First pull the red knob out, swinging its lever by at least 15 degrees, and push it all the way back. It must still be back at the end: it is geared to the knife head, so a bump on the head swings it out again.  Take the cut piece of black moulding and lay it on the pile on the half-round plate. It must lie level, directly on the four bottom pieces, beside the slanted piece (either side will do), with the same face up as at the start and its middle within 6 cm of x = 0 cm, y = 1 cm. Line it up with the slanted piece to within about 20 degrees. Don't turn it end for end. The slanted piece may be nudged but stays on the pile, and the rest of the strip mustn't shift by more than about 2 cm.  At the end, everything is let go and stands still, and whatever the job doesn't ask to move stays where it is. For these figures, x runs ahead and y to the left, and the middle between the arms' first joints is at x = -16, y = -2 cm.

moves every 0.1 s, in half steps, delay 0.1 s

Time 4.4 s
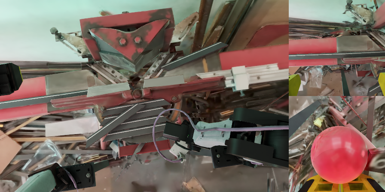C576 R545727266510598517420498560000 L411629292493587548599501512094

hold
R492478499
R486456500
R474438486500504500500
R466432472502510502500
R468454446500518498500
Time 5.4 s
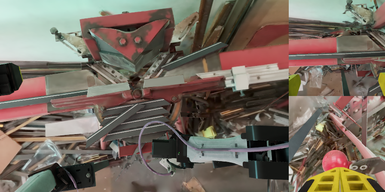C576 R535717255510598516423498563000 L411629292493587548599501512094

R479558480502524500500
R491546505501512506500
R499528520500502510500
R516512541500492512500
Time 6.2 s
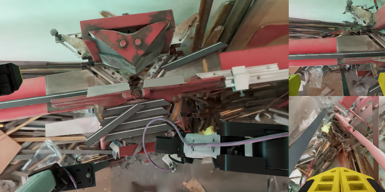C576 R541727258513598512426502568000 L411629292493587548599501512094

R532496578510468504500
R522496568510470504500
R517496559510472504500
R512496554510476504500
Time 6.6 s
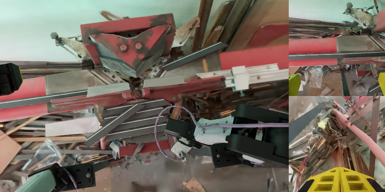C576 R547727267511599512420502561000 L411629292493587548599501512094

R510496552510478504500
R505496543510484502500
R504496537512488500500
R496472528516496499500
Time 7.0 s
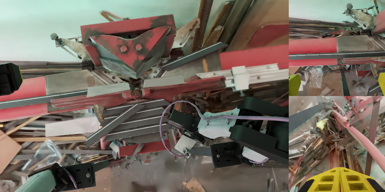C576 R548727270509599509416502554000 L411629292493587548599501512094

R487450520518502499500
R487418518516510501500
R490400513508516503500
R515376519495524503500
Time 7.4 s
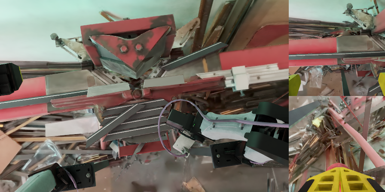C576 R545719271505599514416497554000 L411629292493587548599501512094

R535362524488528502500
R560360546482534501514
R572368558477534502512
R585392574475532502527
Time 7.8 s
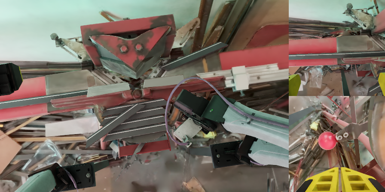C576 R546697280499599512428491569007 L411629292493587548599501512094

R586408582475528506518
R569424600478524511525
R551436611480520511516
R524452627484514510509
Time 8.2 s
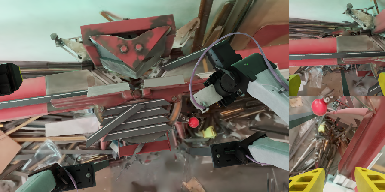C576 R558682298497600503448496585040 L411629292493587548599501512094

R509462637491510507500
R492474642495512505500
R485482643497516504500
R488508630498512502507
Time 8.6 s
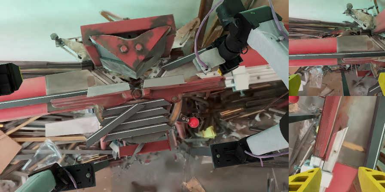C576 R559677323494600499456498590045 L411629292493587548599501512094

R490532612498510500507
R499552571496508499508
R503556545496506499505
R508534526
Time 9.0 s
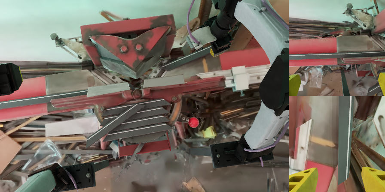C576 R555682339494600497458500591054 L411629292493587548599501512094

R508512524506506501500
R507500519506504503500
R507500517506504503500
R508498515506504501500
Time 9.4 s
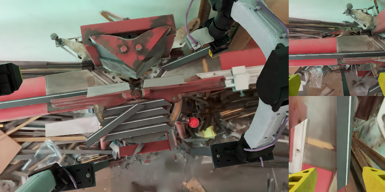C576 R555685340494600496459502591055 L411629292493587548599501512094

R508498515506504501500
R506500513
R505498509
R503498505
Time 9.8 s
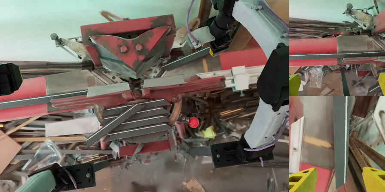C576 R556686342494600498460500592055 L411629292493587548599501512094

R502498502
hold
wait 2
R496520501
R490542500
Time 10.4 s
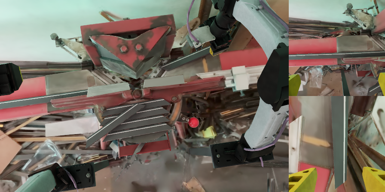C576 R556686342493600498461499592055 L411629292493587548599501512094

R486566498
R485586494
R487586494
R486580496
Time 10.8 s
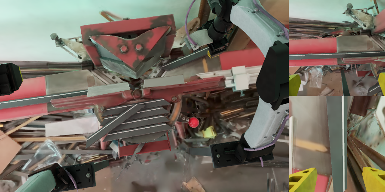C576 R556693343493600499462498593055 L411629292493587548599501512094

R488564498500498500495
R490554498500498500495
R490540496
R491528491
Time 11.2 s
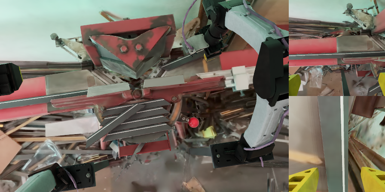C576 R556701344493600500463498593051 L411629292493587548599501512094

R492522489
R494518485494496499500
R495518483494496499500
R495518483494496499500
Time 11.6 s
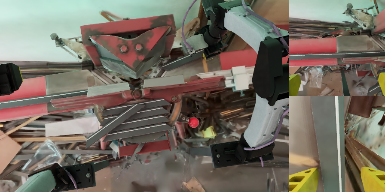C576 R555702344493600501463496593051 L411629292493587548599501512094

R494518485494496499500
R494512489
R497506495
hold
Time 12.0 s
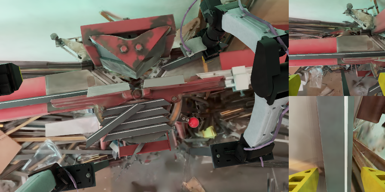C576 R555704342494600498462499592051 L411629292493587548599501512094

hold
hold
R500498500500500500460
R500498500500500500460
R500498500500500500468
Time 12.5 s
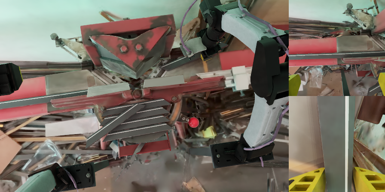C576 R555704342494600498462499592030 L411629292493587548599501512094

R500498500500500500474
R500498500500500500474
R500498500500500500474
R512478498
R523456498
R552436494500502500490
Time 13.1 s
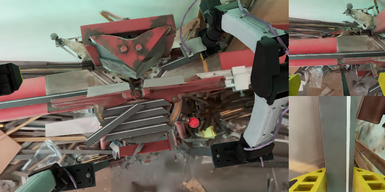C576 R555704342494600498461500592027 L411629292493587548599501512094

R574416493502504500490
R608402495506508501490
R627400490508510501490
R614416484504506501490
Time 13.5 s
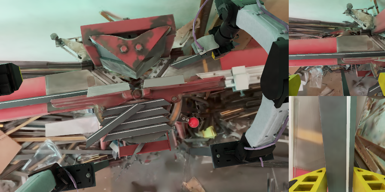C576 R566696341493600497465501594027 L411629292493587548599501512094

R595436477502504500490
R554458478
R523470485
R506474489
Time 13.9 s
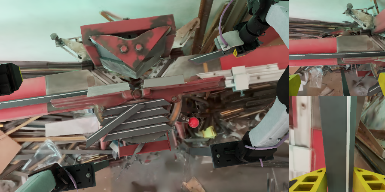C576 R581690340493600498470500595027 L411629292493587548599501512094

R505476493
R505476495
R505476495
R503478496
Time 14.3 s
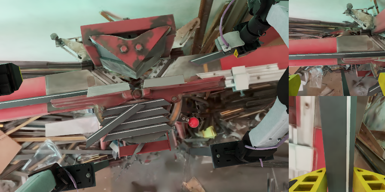C576 R581689339493600498468500595027 L411629292493587548599501512094

R503486496
R502496498
hold
hold
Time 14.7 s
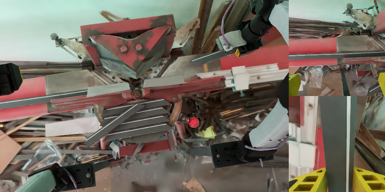C576 R581686338493600499468499595027 L411629292493587548599501512094

hold
R506502475
R510502447
R514498401
R515490381
R507490367508500499490
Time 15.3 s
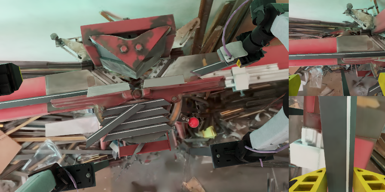C576 R582687326493600495468502595027 L411629292493587548599501512094

R497492366509500497490
R476500369506500499490
R460502370
R422504389
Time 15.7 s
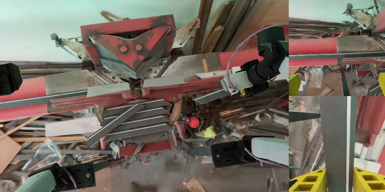C576 R581685301493600499467499594027 L411629292493587548599501512094

R394504400
R370504429496510499490
R358506447494518497490
R351506466494524497490
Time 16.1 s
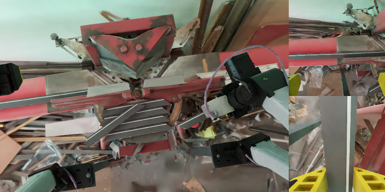C576 R563685284493600499456498590027 L411629292493587548599501512094

R343504483500528500490
R330498501507520505490
R323498504509508507490
R327504505507496507490
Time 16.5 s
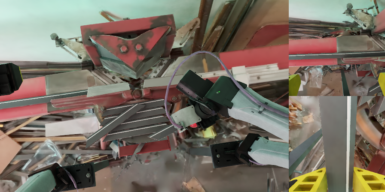C576 R539686277497600495455503589027 L411629292493587548599501512094

R334510502507488507490
R346518500507486507490
R356522500505486507490
R380522501505490507490
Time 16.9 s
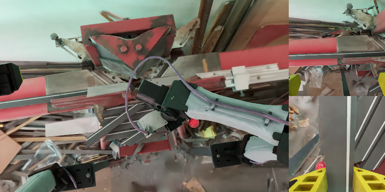C576 R515688275497600495446502584027 L411629292493587548599501512094

R402520503505492505490
R439512502505496505490
R461508504
R477506506
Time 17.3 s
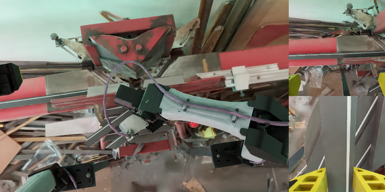C576 R503690274496600496441501581027 L411629292493587548599501512094

R479506507
R479506507
R479506507
R481506505
R488506502
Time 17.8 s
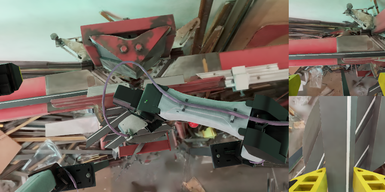C576 R502690275496600497441500581027 L411629292493587548599501512094

R491502503
R494500501
hold
hold
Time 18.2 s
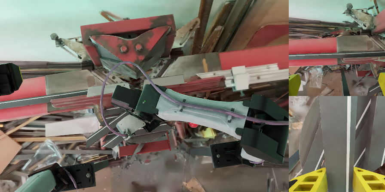C576 R501691275495600498442499581027 L411629292493587548599501512094

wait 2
R510518504
R519536507
R521548505
R523552506
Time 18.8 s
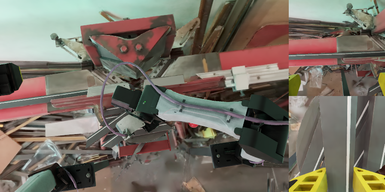C576 R501693275494600498442498582027 L411629292493587548599501512094

R511542508
R504536513
R506524513
R511516510
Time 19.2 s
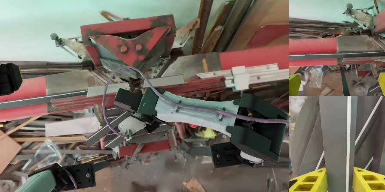C576 R501698275494600498442498582027 L411629292493587548599501512094

R515512506
R515512504
R518512503
R516508502
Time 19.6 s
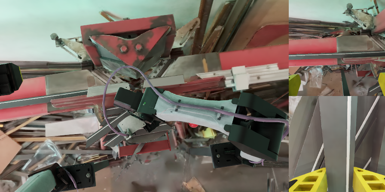C576 R501699276493600498442498582027 L411629292493587548599501512094

R510504502
hold
hold
hold
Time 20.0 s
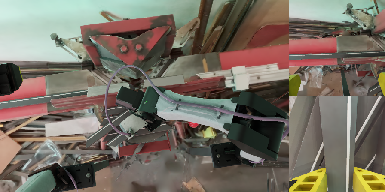C576 R502700277494600498442498581027 L411629292493587548599501512094

hold
R502500498498502500516
R502500498498502500516
R500500498498502500514
hold
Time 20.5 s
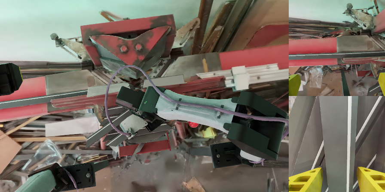C576 R503700277495600498442499581041 L411629292493587548599501512094

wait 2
R496486499
R494472501
R494450501
R491430503
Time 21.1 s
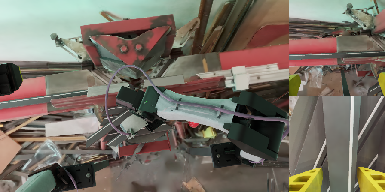C576 R503699276495600497442500581042 L411629292493587548599501512094

R503408496502500502507
R516390490502500502507
R530374487502500502533
R537368486502500502530
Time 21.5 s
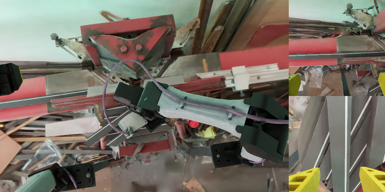C576 R503689276495600497442500581055 L411629292493587548599501512094

R539386486500500500533
R538406488500500498518
R530442491498500498509
R521464493
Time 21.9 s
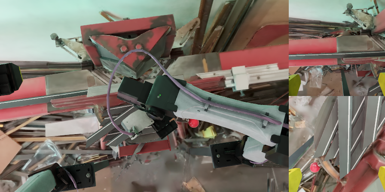C576 R507674275494600497442499581093 L411629292493587548599501512094

R511476496
R504476499
R500476500
R500476500
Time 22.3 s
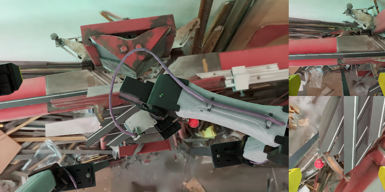C576 R509673274497600496442501581094 L411629292493587548599501512094

R498478502503500505500
R498484502
R498492502
hold
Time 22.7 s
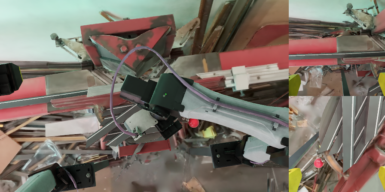C576 R509670274494600497442499581094 L411629292493587548599501512094

hold
hold
hold
hold
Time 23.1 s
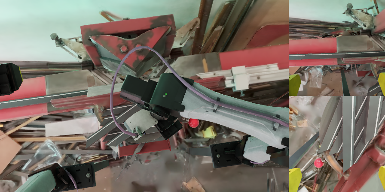C576 R509670274494600497442499581094 L411629292493587548599501512094

hold
hold
hold
hold
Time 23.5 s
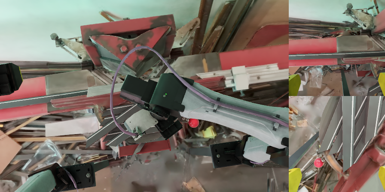C576 R509670274494600497442499581094 L411629292493587548599501512094

hold
hold
hold
hold
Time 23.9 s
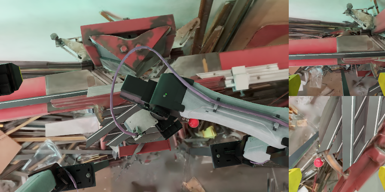C576 R509670275495600497442499581094 L411629292493587548599501512094

done
